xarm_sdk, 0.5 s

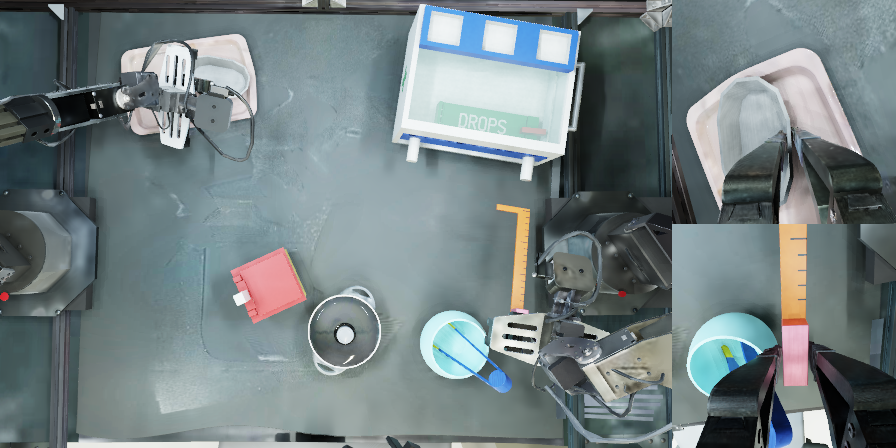R -109 -288 129, 9 -1 -100, -16 -99 0, 18. L 263 180 23, 27 -46 -85, -91 17 -38, 2. Camera 1 -1 861, 6 -3 -100, 0 -100 3
right.set_servo_cartesian([-108.5, -287.6, 128.6, -179.9, -5.0, -9.0])
right.set_gripper_position(264)
left.set_servo_cartesian([263.3, 179.6, 23.5, -155.7, -21.6, -110.2])
left.set_gripper_position(32)

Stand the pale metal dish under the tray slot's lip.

right.set_servo_cartesian([-108.5, -287.5, 128.7, -179.9, -5.0, -9.0])
right.set_gripper_position(0)
left.set_servo_cartesian([262.5, 178.1, 23.9, -155.6, -21.8, -110.8])
left.set_gripper_position(0)
